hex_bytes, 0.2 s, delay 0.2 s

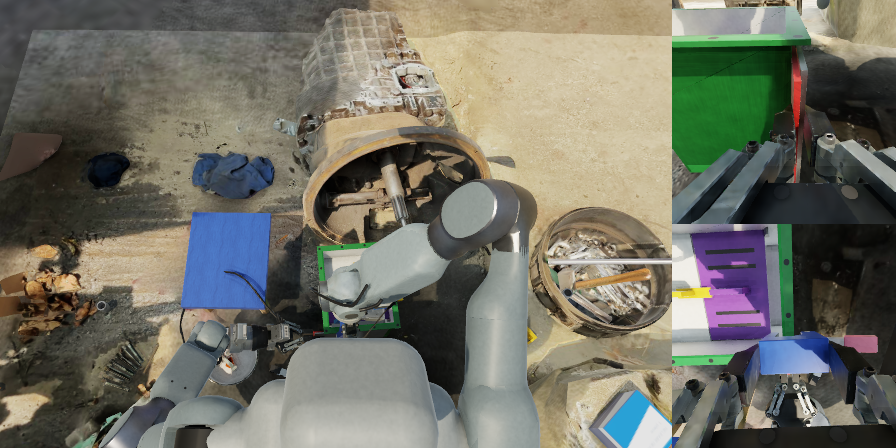R 20 1315 267, 0 100 -1, 11 -1 -99, 52. L -54 1453 264, 96 28 9, 9 0 -100, 8. Camera 1583, -1 93 38, 100 1 0

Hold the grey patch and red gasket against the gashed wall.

7F77F985080B7E980FE32800800800800800800FFF
